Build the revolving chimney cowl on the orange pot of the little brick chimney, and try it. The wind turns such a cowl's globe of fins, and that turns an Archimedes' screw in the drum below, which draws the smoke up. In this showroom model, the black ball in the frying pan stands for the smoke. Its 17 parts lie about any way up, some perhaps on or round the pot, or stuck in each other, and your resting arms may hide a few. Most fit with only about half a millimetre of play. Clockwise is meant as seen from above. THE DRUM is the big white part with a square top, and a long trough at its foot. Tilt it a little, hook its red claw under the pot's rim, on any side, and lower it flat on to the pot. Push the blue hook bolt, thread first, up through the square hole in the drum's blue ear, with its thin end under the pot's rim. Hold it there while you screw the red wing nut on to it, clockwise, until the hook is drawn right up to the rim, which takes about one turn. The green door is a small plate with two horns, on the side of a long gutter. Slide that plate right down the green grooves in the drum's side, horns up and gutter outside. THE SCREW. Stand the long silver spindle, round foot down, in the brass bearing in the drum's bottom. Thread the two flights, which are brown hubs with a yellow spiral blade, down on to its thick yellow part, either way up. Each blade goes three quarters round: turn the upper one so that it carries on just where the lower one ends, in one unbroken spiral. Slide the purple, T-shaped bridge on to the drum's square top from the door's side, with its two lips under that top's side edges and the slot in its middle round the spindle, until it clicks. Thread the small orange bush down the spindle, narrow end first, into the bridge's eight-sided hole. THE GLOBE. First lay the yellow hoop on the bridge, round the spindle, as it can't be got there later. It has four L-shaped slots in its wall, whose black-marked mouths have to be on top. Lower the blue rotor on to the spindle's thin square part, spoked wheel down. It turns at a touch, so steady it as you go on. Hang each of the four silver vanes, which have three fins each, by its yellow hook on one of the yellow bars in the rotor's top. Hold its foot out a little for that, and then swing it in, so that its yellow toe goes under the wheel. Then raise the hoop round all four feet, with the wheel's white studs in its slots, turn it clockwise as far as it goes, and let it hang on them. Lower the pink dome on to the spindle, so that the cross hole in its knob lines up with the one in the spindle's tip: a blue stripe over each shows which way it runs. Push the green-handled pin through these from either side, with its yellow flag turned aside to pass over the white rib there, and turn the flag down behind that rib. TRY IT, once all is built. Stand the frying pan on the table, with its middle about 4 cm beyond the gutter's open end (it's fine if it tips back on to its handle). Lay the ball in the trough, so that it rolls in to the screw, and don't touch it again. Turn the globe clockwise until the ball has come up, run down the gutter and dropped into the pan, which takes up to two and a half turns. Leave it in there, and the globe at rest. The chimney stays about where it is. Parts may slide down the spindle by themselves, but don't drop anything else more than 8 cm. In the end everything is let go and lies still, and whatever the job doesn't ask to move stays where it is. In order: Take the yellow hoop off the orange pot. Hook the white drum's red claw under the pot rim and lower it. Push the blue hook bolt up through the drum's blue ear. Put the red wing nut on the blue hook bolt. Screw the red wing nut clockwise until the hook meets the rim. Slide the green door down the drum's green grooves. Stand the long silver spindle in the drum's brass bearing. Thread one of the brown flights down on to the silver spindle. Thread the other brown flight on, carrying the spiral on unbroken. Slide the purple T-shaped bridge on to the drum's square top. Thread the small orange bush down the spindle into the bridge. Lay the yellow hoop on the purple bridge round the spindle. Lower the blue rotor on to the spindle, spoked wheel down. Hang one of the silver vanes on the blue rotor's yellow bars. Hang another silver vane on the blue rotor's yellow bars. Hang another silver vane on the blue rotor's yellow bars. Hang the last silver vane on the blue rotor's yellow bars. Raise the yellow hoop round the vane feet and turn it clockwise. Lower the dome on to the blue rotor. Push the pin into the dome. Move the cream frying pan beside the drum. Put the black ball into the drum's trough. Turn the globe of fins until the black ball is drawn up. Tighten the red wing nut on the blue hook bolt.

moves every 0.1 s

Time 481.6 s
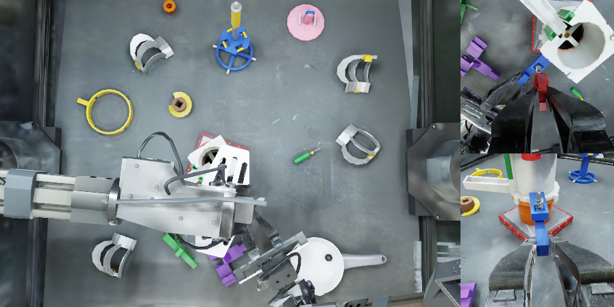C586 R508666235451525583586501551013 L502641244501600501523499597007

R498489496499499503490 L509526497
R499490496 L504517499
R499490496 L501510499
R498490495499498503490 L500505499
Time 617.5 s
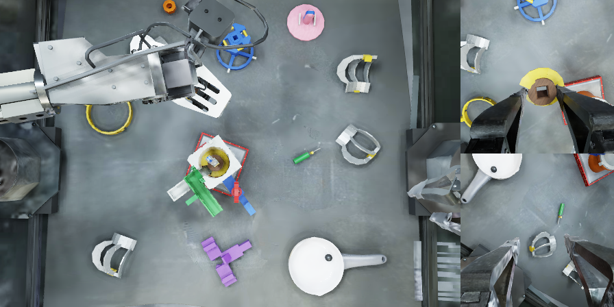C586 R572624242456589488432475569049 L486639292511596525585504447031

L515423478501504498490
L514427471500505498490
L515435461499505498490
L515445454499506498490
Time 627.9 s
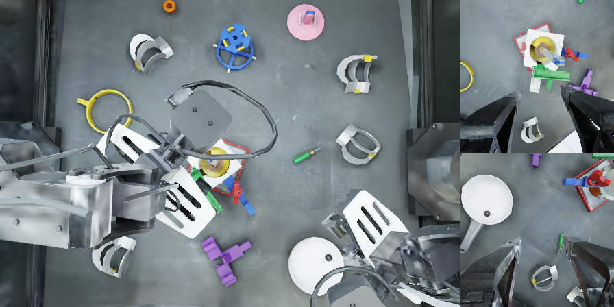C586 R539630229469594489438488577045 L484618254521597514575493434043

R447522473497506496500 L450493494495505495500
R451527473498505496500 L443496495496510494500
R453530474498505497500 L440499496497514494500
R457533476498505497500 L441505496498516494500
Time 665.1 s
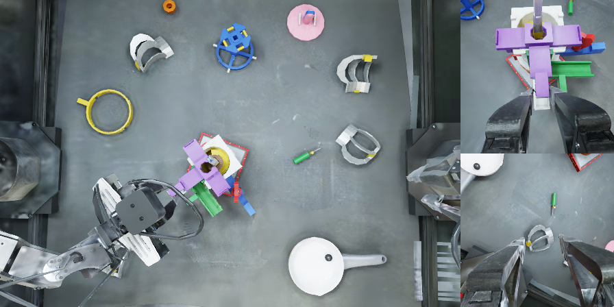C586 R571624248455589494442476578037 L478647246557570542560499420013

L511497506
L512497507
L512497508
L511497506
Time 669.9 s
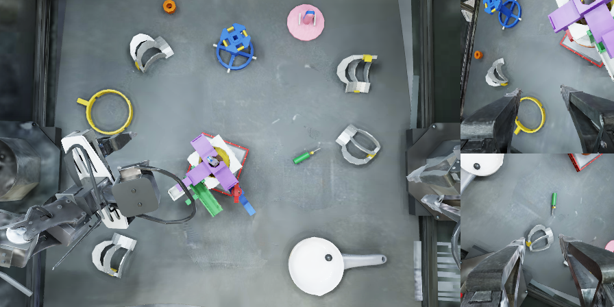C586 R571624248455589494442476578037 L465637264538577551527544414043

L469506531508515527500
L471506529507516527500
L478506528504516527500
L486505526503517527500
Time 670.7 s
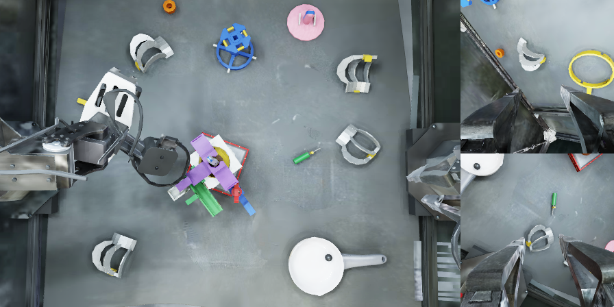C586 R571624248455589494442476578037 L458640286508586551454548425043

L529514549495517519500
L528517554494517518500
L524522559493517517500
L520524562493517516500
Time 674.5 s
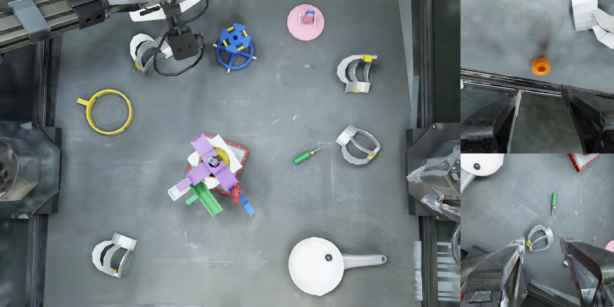C586 R571624248455589494442476578037 L469669344487593535407501464043

L498514499
L495520501499501500500
L493522501499501501500
L495515500
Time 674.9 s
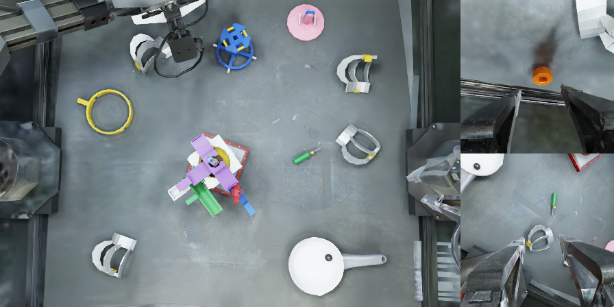C586 R571624248455589494442476578037 L468674345488593535406500466043

L497512501
L496512502
L495513502
L496508502
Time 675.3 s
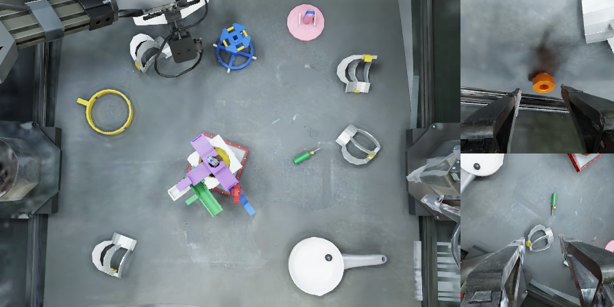C586 R571624248455589494442476578037 L468678346488593535406500467043

L496507500
L497507500
L497508501
L496509501
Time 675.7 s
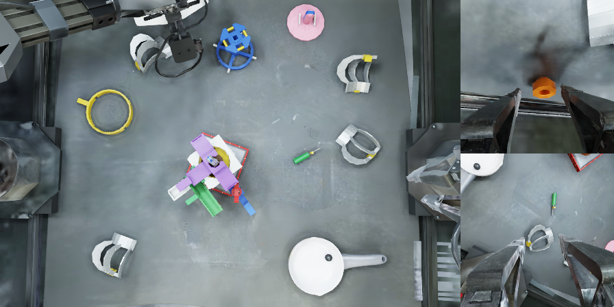C586 R571624248455589494442476578037 L468680347488593535406500467043

L497507501
L497504500
L496502499
L497501498499499499460
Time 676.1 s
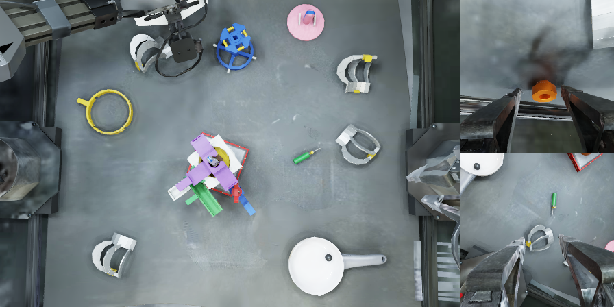C586 R571624248455589494442476578037 L467682348488593535406500467037

L498500498500499499460
L498500498499499500470
L497501497499499500475
L498500498499499500475
L498501498499499500475
L498501498
L498501498
L498501498
L499501497
L499501497
L498501498
L498501498
L498500498
L498501498
L498500498
L498501498
L498500498
L503485496500500499490
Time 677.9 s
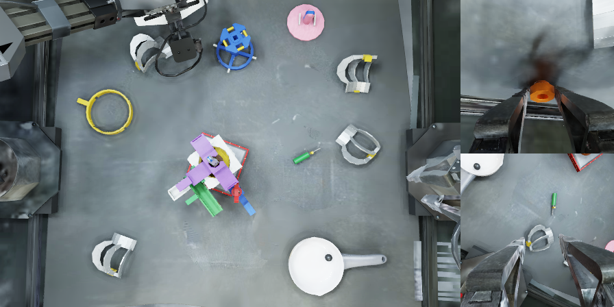C586 R571624248455589494442476578037 L467682348488593535406500466026

L507471496501501499490
L513456492502503499490
L520445490504504498490
L528438482504506498490
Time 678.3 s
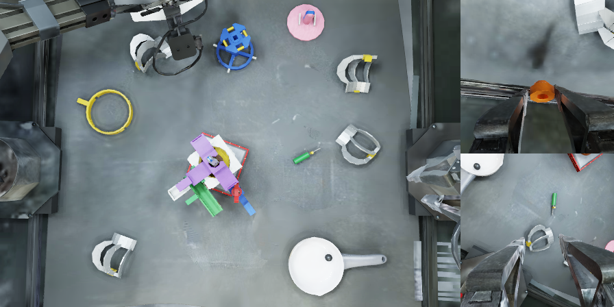C586 R571624248455589494442476578037 L468671345486593535406498467026

L531436476504507499490
L531433468504508499490
L530431465504508498490
L527429460504508498490
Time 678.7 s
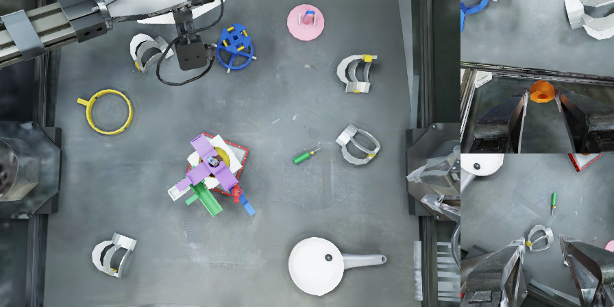C586 R571624248455589494442476578037 L476655336487592537404498473026

L524430458504508498490
L520431454503508498490
L515432454502508498490
L511434451502508497490
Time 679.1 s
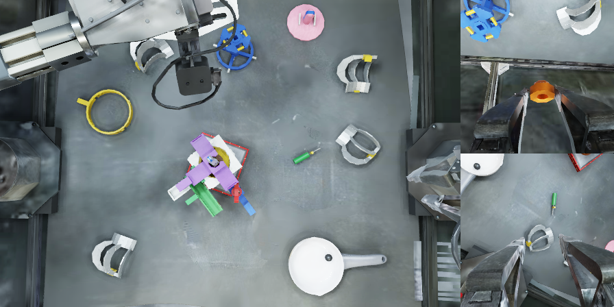C586 R571624248455589494442476578037 L482633320490591540402497481026

L509435450501508497490
L509440447501508497490
L510446445500509497490
L515455441500510497490
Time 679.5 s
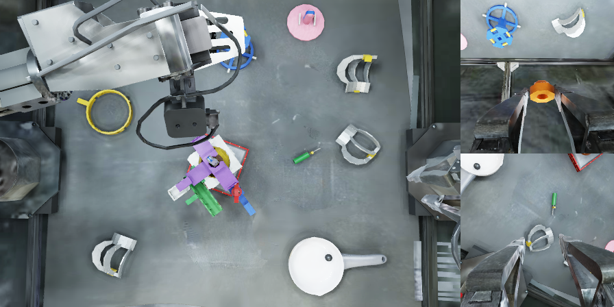C586 R571624248455589494442476578037 L485616302494591540401498489026

L518461438500510498490
L520467435499511498490
L521475434499511498490
L518482436499511499490
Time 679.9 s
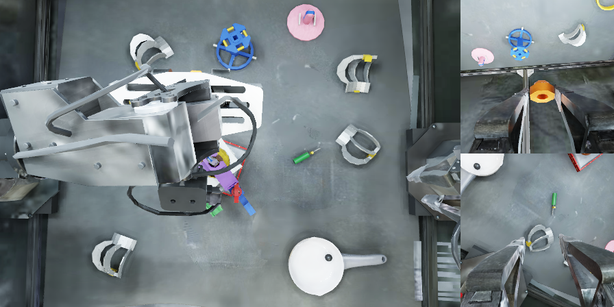C586 R571624248455589494442476578037 L491606281500592539400499502026

L515486438499510499490
L511492447499508499490
L507497456499507499490
L504502470499505498490
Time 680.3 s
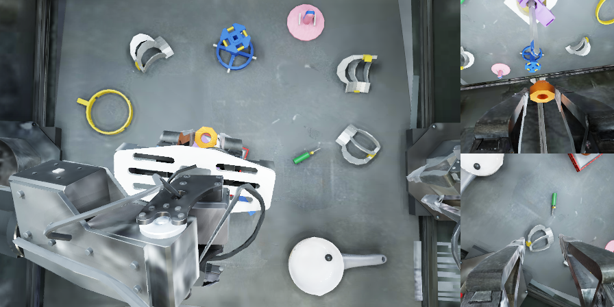C586 R571624248455589494442476578037 L494604265503592538401499511026

L502505478499503498490
L500504488
L499499493
L499496496
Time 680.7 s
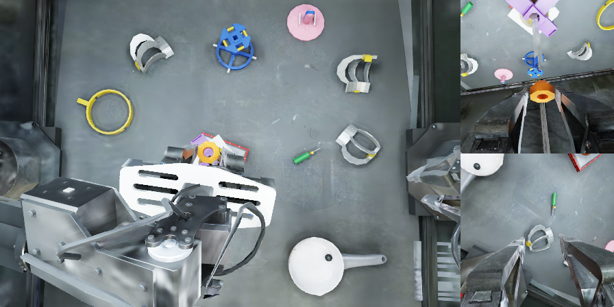C586 R571624248455589494442476578037 L495606261503593537401498512026

L499495496
L499495496
L499495496
L499495495
L499495496
L499494496
L499494496
L499494496
L499494496
L499494496
L500495496
L499495496
L499494496
L499495496
L499494496
L499494496
L499494496
L499495496
L499494496
L499494497
L499495498
L499495496
L499497496500502498490
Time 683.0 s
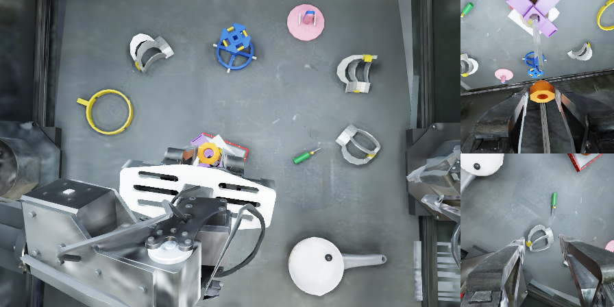C586 R571624248455589494442476578037 L495606261503593537401498513026

L499500495499502497490
L499501494499503496490
L499502494499503496490
L499504494499502497490
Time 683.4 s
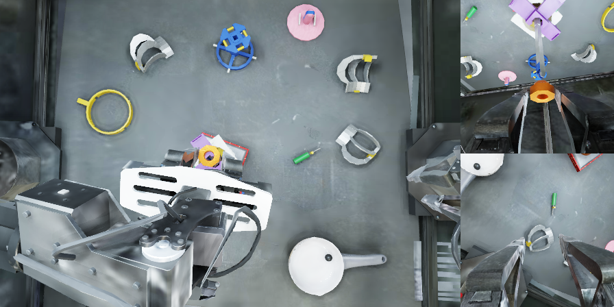C586 R571624248455589494442476578037 L495608260506593537401501515026

L499505496
L499508496
L499507497
L499518498
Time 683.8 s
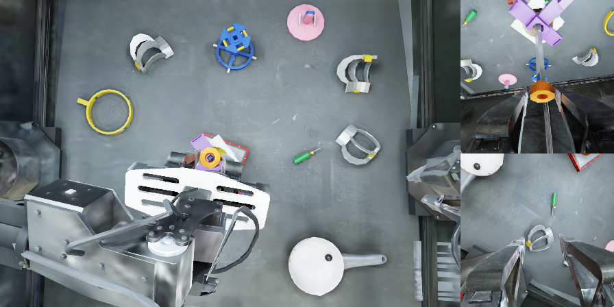C586 R571624248455589494442476578037 L495613259507593536401501515026

L499526498
L499523497
L499520498
L499517499
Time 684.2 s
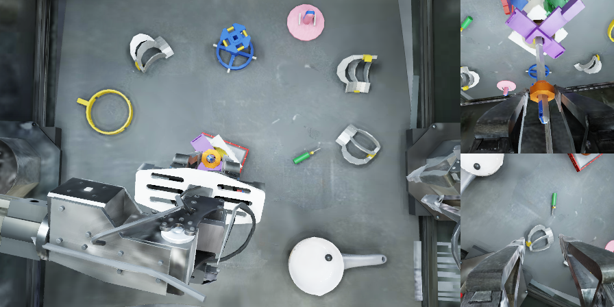C586 R571624248455589494442476578037 L495623259507593536401501515026

L499515499
L500513499
L499509499
L500504500
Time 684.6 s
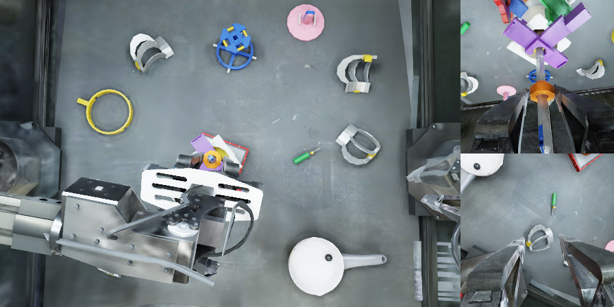C586 R571624248455589494442476578037 L495628259507593536401501515026

L500503499
L499503499
hold
L500501499
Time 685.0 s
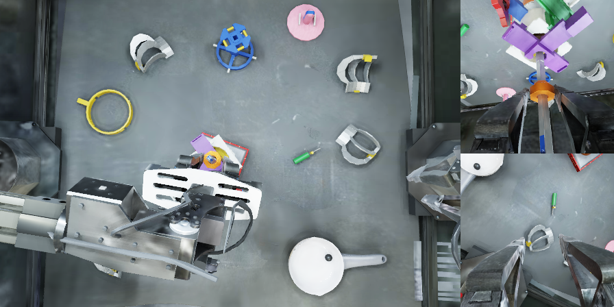C586 R571624248455589494442476578037 L495630259507593536401501515026

L500502500
L500503500
hold
hold
